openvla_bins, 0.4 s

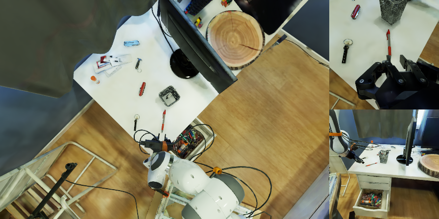R -15 155 1395, 8 -58 81, 99 12 -2, 33. Camera 1474, 0 -10 -99

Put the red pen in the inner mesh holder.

128 128 128 128 128 128 95
